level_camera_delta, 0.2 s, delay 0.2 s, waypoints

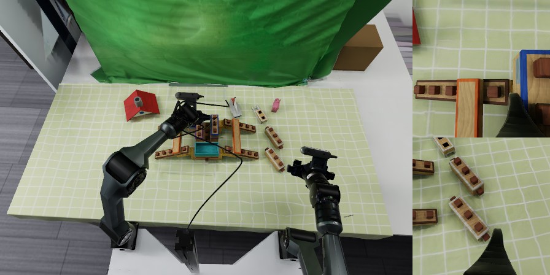R 344 808 308, 14 74 65, 98 -2 -19, 56. L -59 848 523, 2 87 49, 100 -1 -2, 31. Camera 977, 0 89 46, 100 0 0

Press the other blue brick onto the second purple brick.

R499500500500499501501 L528503485502500500469
